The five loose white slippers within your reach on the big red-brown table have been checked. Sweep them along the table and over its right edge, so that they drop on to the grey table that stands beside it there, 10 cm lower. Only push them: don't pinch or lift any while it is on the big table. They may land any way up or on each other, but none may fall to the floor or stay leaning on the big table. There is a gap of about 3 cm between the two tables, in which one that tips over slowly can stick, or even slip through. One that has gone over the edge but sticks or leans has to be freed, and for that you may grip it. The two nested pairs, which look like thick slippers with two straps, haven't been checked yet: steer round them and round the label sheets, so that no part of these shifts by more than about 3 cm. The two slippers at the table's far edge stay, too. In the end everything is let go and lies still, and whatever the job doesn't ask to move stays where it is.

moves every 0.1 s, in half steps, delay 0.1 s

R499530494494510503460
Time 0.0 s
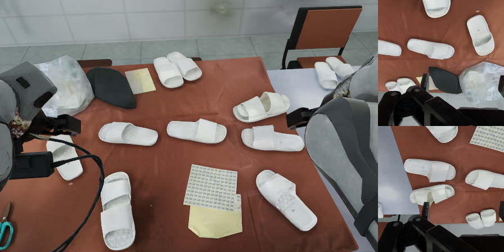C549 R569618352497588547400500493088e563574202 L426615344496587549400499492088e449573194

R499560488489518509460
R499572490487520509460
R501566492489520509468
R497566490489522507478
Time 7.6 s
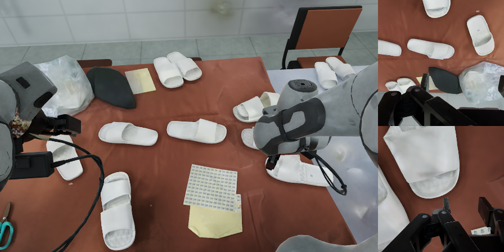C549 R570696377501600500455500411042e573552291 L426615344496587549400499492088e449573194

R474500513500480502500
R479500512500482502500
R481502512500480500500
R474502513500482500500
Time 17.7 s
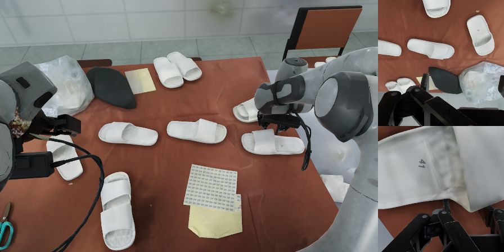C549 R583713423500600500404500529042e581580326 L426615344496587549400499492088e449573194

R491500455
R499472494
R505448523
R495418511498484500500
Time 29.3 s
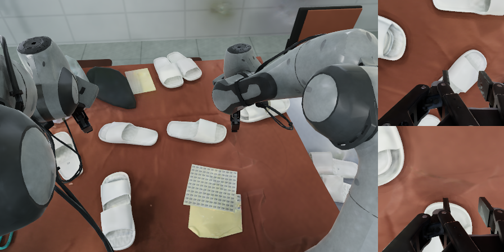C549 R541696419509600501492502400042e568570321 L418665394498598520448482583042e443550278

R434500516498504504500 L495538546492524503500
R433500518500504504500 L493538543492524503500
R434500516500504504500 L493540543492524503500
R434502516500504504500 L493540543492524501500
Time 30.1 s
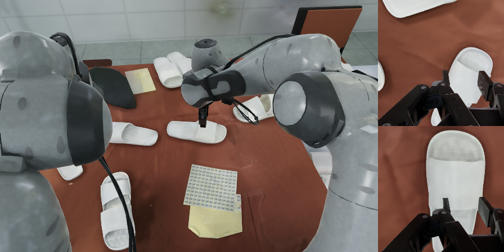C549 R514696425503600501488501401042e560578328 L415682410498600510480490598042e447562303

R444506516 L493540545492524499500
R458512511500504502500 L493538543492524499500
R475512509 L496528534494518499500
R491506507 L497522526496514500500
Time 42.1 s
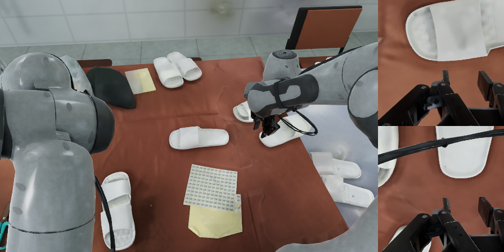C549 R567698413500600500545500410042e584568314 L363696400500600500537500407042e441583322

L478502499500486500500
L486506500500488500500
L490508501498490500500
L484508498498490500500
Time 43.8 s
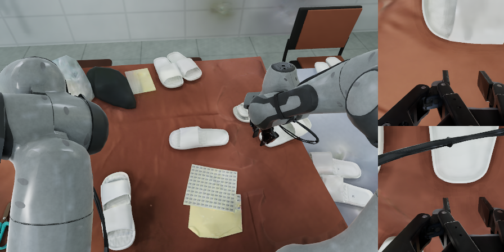C549 R568708411500600500546500411042e586572317 L355698399500600500555500416042e438587325

R515530510
R532508518
R540502523
R551502528
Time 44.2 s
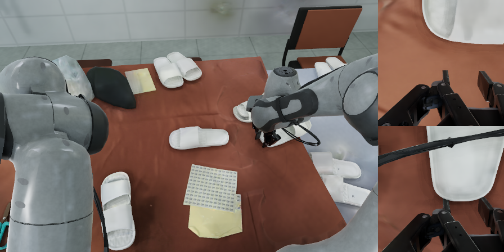C549 R572712413500600500546500411042e588576320 L355698399500600500555500416042e438587325

R558502535
R560498537
R558498535
R556500535
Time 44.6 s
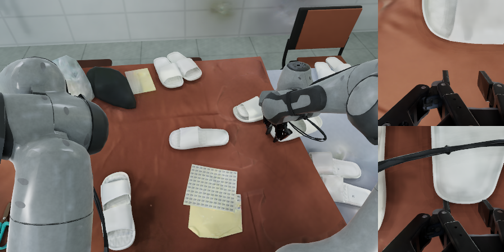C549 R585713420500600500546500411042e592581322 L355698399500600500555500416042e438587325

R558500535
R558498535
R556498535
R556498537
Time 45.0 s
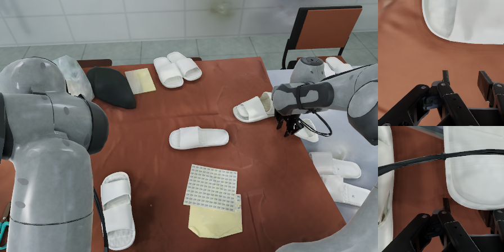C549 R598713428501600500546500411042e596587325 L355698399500600500555500416042e438587325

R558500537
R558500537
R558498535
R551498532
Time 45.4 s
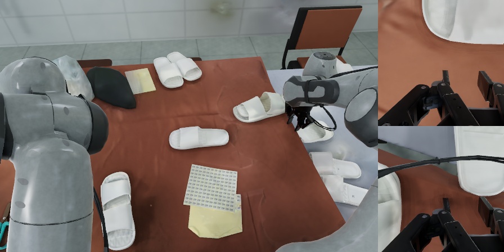C549 R610713435501600500546500411042e599595328 L355698399500600500555500416042e438587325

R545498529
R530458522505498489500
R520418514513498475500
R510392503516500468500
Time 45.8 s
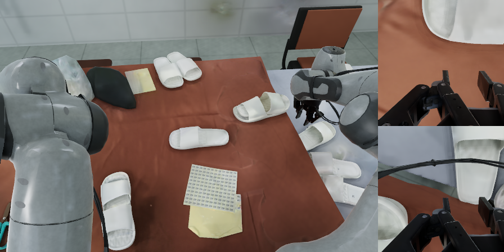C549 R619708441506600504547500412042e599598329 L355698399500600500555500416042e438587325

R510404497516502468500e451410470
R510456499510500483500e469456486
R500494498
R502510498
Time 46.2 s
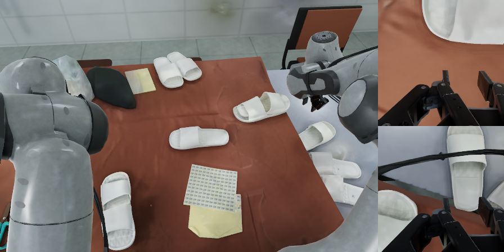C549 R621692442523596512547500412042e591583325 L355698399500600500555500416042e438587325

R504500500
R498496500
hold
hold
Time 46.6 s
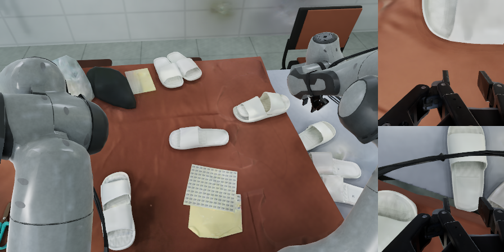C549 R621693442523597512547500412042e592584325 L355698399500600500555500416042e438587325

hold
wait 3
R470500495500504502500 L508518499
R441502489500506504500 L517538496
R425500485500506502500 L519550494
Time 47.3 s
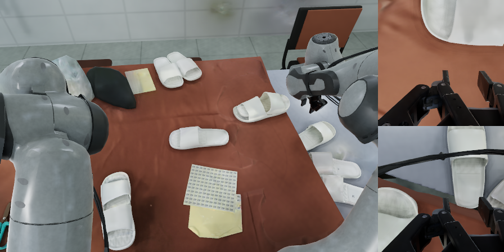C549 R617693441522597512545501411042e591583325 L357700399501600500555499416042e438587325

R431500486500506502500 L512542497
R435502484500506504500 L506530501
R433504486500506504500 L504528502
R433494486500506504500 L505522505
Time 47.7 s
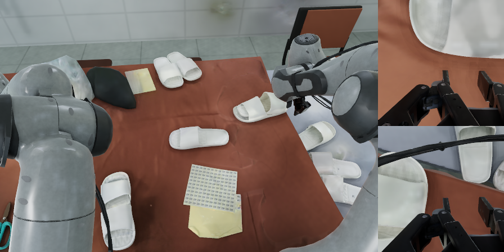C549 R602694438519598510542501409042e586579324 L359709399501600500555499416042e439590327

R435486486500506504500 L509516509
R441482485498506502500 L511508509
R439482485498506502500 L516506514500508502500
R435482486500506504500 L522506523500514502500
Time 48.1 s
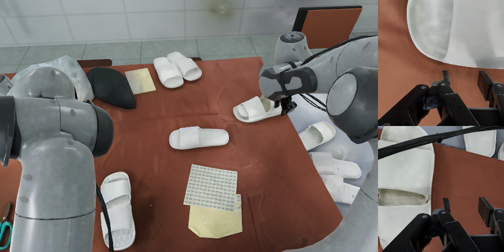C549 R588691436517598509538502407042e582575322 L361712400501600500554500416042e439592328

R439480487500504504500 L523504525500514500500
R441488485498506502500 L520502522500520500500
R435498486498506502500 L518500520500524500500
R431504486500506504500 L522498523500524500500
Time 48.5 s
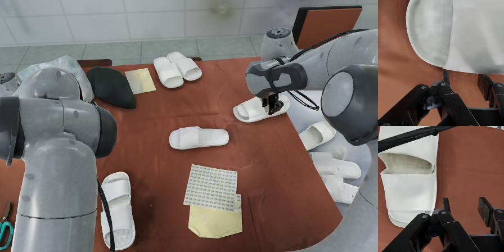C549 R575688433515599508534502406042e578572321 L366713405500600500541500409042e440593328

R433500486500506504500 L524500523500526500500
R435498486500506504500 L524500521498526500500
R431498486498506502500 L524500519498524500500
R435512484498506502500 L526500517500526500500
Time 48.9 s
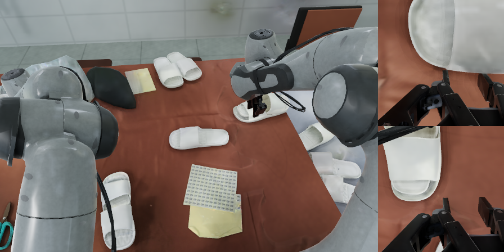C549 R560688431512599507530503405042e574571321 L371713410501600500523500403042e440594328

R441524487500506502500 L526500517500526500500
R445532490500506504500 L526500515500524500500
R443528491500506504500 L529498513500524502500
R439522491500506502500e471508511 L531498512500526500500
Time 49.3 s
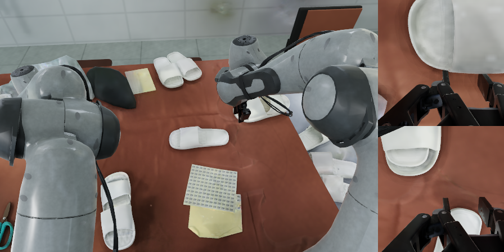C549 R547693428510599505526503404042e570572323 L377713414501600500504500400042e441594329

R437518491500506502500e469506510 L531498510500526500500
R437512491498506502500 L529498507500524500500
R439504491498506502500 L530498505500524502500
R435500490498506504500 L534500504500526502500
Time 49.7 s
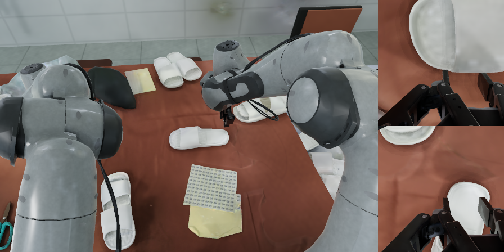C549 R535696426508600505523503403042e565573324 L382713416501600500487500401042e442593328

R431502488500506504500 L534500502500526500500
R433502488500506502500 L532500500500526500500
R435502490498506502500 L530498499500524500500
R431500490498506504500 L534498498500524500500
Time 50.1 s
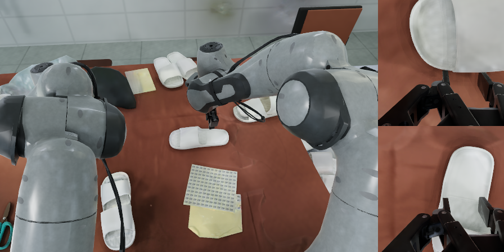C549 R519696423506600503518502402042e560574325 L390713418501600500465500406042e444591327

R433500490498508504500 L535500496500526500500
R435500488498508502500 L531500494500526502500
R433502488498506502500 L531500492500526502500
R431500490498506502500 L533498490500526500500
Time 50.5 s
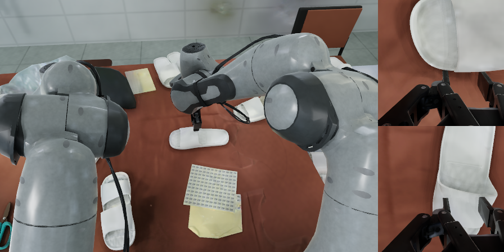C549 R504696420503600502514501401042e555576326 L397713418500600500448500415042e446588326

R435502488498506504500 L533498490500524500500
R435506488498506502500 L525498489500520500500
R441508491500506502500 L521500490500516500500
R450510494500504502500 L515500492500514500500
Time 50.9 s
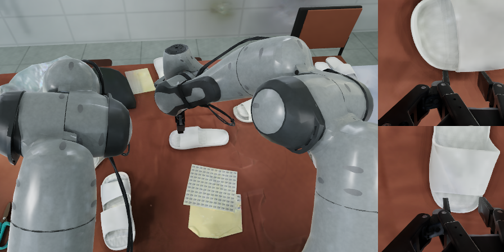C549 R490697417501600500509500400042e550579328 L403713416501600500434500425042e448586325

R462508496500504502500 L511500493500510502500
R480506500 L509500493
R490502501 L502490498
L496480502
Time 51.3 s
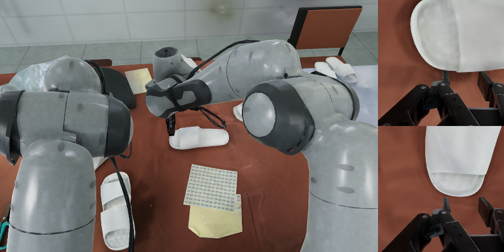C549 R483698416500600500508500400042e547581329 L405713416500600500430500429042e448585324

L494476503
L496482500
L496488500
L496486500
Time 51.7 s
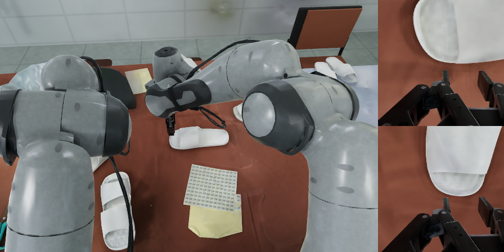C549 R483698416500600500507500400042e547581329 L404709417500600500430500429042e448583323

L496484502
L498486502
L498492500
hold
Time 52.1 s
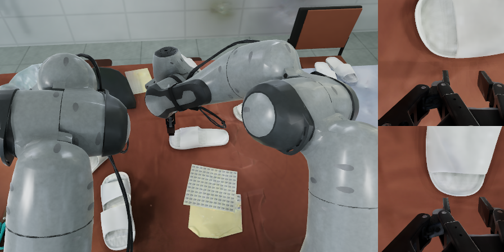C549 R483698416500600500507500400042e547581329 L403706417500600500430500429042e448583323

hold
hold
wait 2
L501470490500514500500
L500442484500524500500
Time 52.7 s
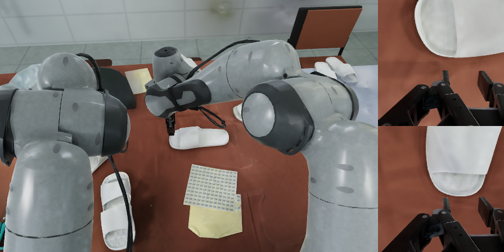C549 R483698416500600500507500400042e547581329 L403705417500600500428500430042e447581322

L500432480500522498500
L497468475500528500500
L499504476500536500500
L499512476500538500500
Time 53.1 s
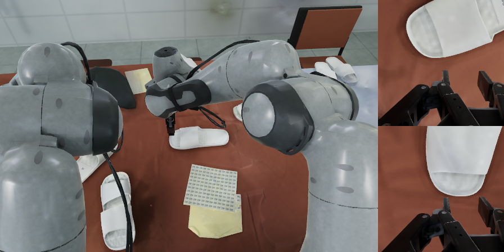C549 R483698416500600500507500400042e547581329 L403696413500600499415500447042e446574316

L497498475500538500500
L497494473500538500500
L501502474502538498500
L499504476502538498500
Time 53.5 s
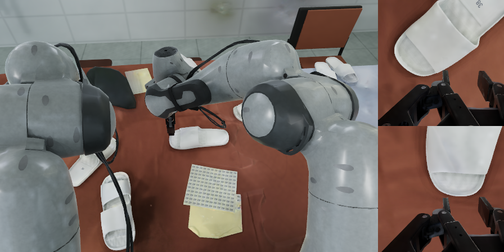C549 R483698416500600500507500400042e547581329 L403696407500600499404500473042e445571313

L497502475502538500500
L499498476500538500500
L501500476500538500500
L499502476502538500500
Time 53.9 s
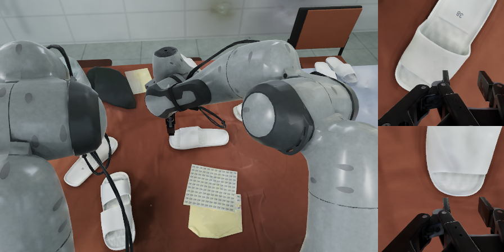C549 R483698416500600500507500400042e547581329 L402696402500600499400500502042e443568310

L497500473502538500500
L499500474500538498500
L499500476500538498500
L499500478502538500500
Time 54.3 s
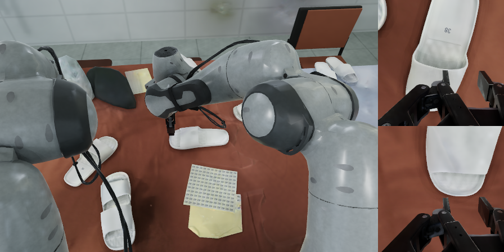C549 R483698416500600500507500400042e547581329 L402696396500600499405500531042e441565306

L499500478502532500500
L500500484500522500500
L499504490500518500500
L501508490500518500500
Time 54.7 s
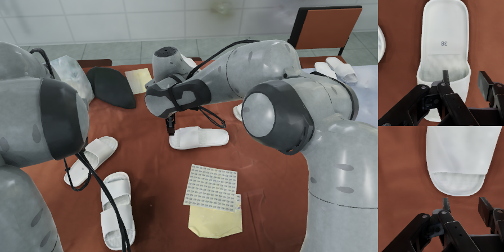C549 R483698416500600500507500400042e547581329 L401696392500600499414500551042e439563304

L499508488502518498500
L497506488502518498500
L499502494502512500500
L502502498500506500500
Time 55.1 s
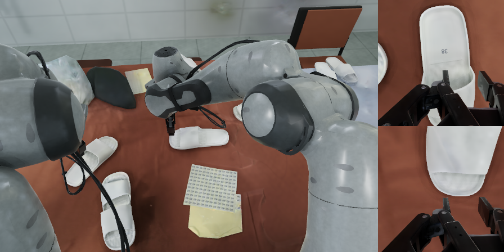C549 R483698416500600500507500400042e547581329 L401698390500600499421500561042e438562303

L502502498500506500500
hold
hold
hold
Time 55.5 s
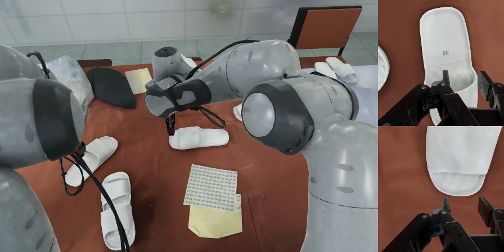C549 R483698416500600500507500400042e547581329 L401698389500600499423501564042e438562303

hold
hold
hold
R504530500 L510500483500484500500
R506558501 L520500468500466500500
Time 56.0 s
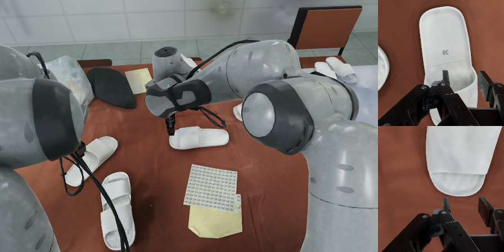C549 R483699416500600500507500400042e547582329 L402698389500600499421501562042e438562302

R512558503 L517500474500476500500
R519532506 L507500491502494500500
R536502506500502500500 L500528504
R546502505 L501556506
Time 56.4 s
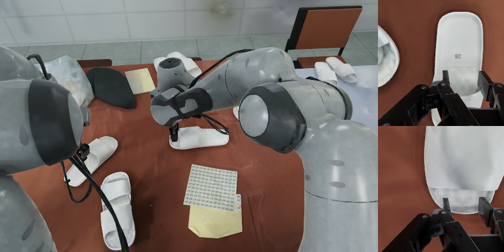C549 R486708417500600500507500400042e548585332 L404698385500600500414500551042e439560300

R560504507500506500500 L507554513
R565500512500510502500 L506528519
R567496512500510502500 L508506519
R567498510500510502500 L512506521498502500500
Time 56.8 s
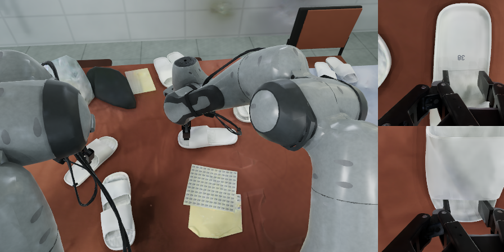C549 R499708420500600500501500400042e552583331 L405706387500600500414500551042e439564306

R568500508500510500500 L515510530498506500500
R566500508500510500500 L516506536498506500500
R566498506500508502500 L521502547500514500500
R568498502500508502500 L530502558500524500500
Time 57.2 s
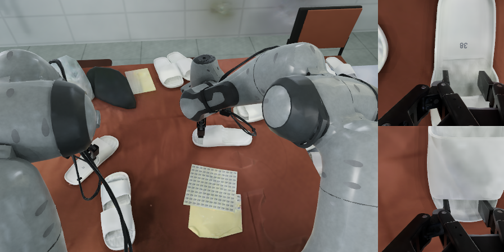C549 R512708422501600500494500400042e557582331 L408708392500600500416501554042e440567308

R569500498500508502500 L537502565498526500500
R567498496 L535502560498524500500
R565498491 L537502559500524500500
R568498490 L542502555500526500500
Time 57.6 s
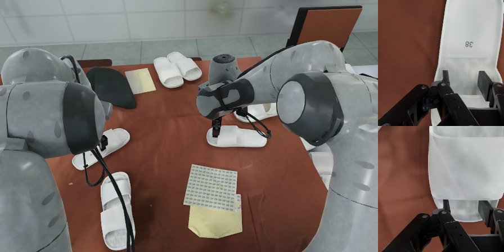C549 R528708422500600499489499401042e564579329 L416707406500600500429500570042e441572314

R568498488 L544502551498526502500
R566500486502496500500 L547502550498524502500
R566500486 L547502548500524500500
R566500484500494500500 L549502546500526500500
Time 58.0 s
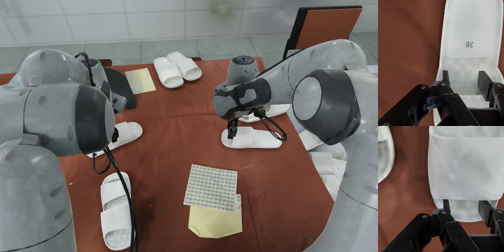C549 R543708420500600500490500400042e570576326 L427707416500600500444500583042e443577318

R568498484500490502500 L549502542498526500500
R566498484500490502500 L554502540498524500500
R564498483502490502500e520486482 L558502537500524500500
R564498485500490500500e516488484 L559504533500526500500
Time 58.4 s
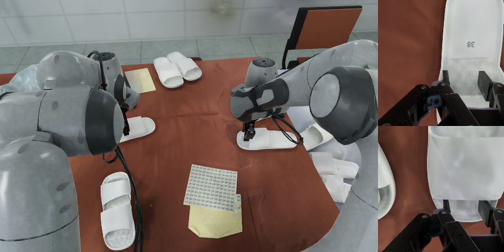C549 R558708417500600500497500400042e575574323 L438708425500600500461500592042e445582322

R564498487500492500500 L561502531498524502500
R567498492 L561502529498522502500
R569500494500496502500 L565502528500522500500
R567498496 L566502524500522500500
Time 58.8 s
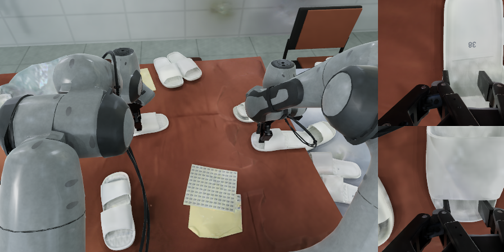C549 R570708416501600499501499400042e579573321 L449708430500600500477500597042e449586325

R559498499 L564502520498522500500
R552500502 L565502516498520502500
R498502502500496502500 L567502512500518500500
R447502502500494502500 L569502510500518500500
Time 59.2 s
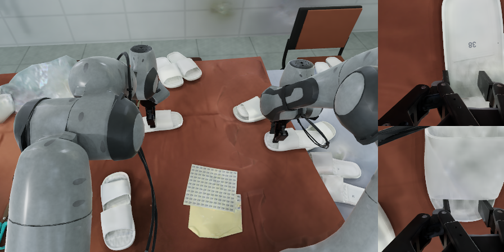C549 R584708415500600500503499400042e583573320 L465708434500600500494500600042e453591327

R415500502500492500500 L568502508500518500500
R439498501 L566502506498518502500
R464500500502498500500 L568504504498518502500
R480514498 L568502502500520502500
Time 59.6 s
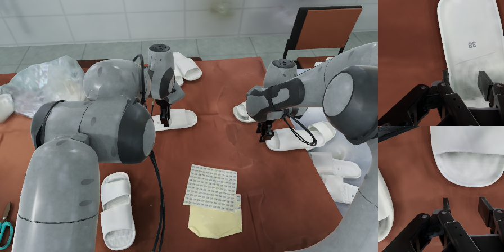C549 R570708416500600499507499400042e580574322 L480708435500600500508500600042e458594328

R482528498 L568502500500520500500
R520526500 L569502494500520500500
R560512505 L567502494500522500500
R580500507 L567504492500524502500
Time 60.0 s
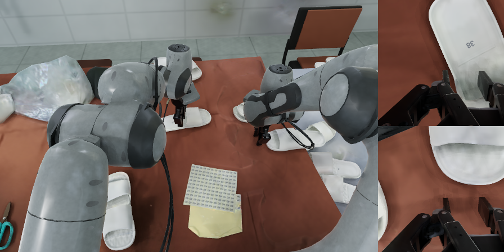C549 R571713416500600500507500400042e580575323 L495708435500600500524500597042e463597328

R570500504 L541504495498514502500
R560502505 L516502498498506500500
R564500505 L502502500
R570500504 L498490502
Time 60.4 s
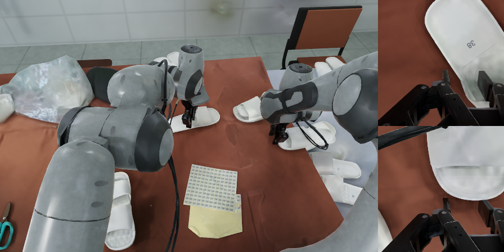C549 R585713417500600500507500400042e585577322 L502708434499600500533501594042e466599328

R568502506 L494478503
R566500506 L485470504
R566500506 L486464496
R568500504 L491462489
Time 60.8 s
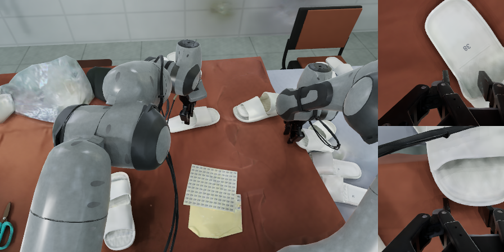C549 R601713418500600500507500400042e592579322 L500703435500600500533500594042e464596328

R568500506 L492458483
R564500505 L471466470
R560500505 L457478457
R540470503501498490500 L455486454
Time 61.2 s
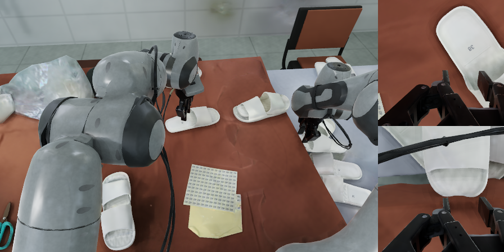C549 R616713419500600500507500400042e596581321 L496695431499600499533501594042e462588324

R520444502500498480500 L466486462
R502434500501500478500 L475488471
R500464496499502488500 L486494482
R513482495501500490500e480484496 L487496486
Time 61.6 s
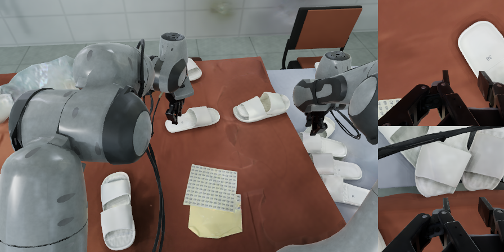C549 R620703420511599501508500400042e592577320 L489692424500600499533501594042e458579319

R510480497501500488500 L488498484
R500468500503500488500 L486496484
R498474496501500492500 L487494486
R509484495501500494500 L493496491
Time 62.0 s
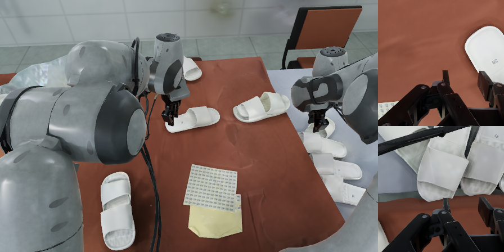C549 R621697420520598502508500400042e588574319 L485690421500600500533501594042e456575317

R504488498501500494500 L495498491
R500484498501500494500 L493498491
R500484496501500494500 L493498491
R504486496 L493498491
